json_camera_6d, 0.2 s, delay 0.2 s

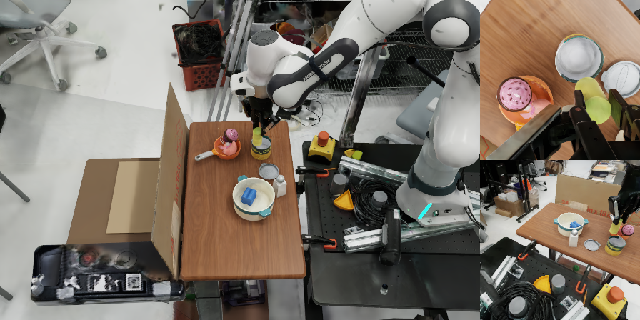R 61 -96 1444, 0 62 79, 70 56 -44, 29. Camera 1188, 0 -64 -77
{"arm": {"position": [0.061, -0.096, 1.444], "rotation": [0.713, -0.550, 0.434, 0.701, 0.562, -0.439], "gripper": 0.029}}

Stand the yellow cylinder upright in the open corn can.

{"arm": {"position": [0.074, -0.107, 1.470], "rotation": [0.698, -0.551, 0.458, 0.716, 0.533, -0.450], "gripper": 0.000}}
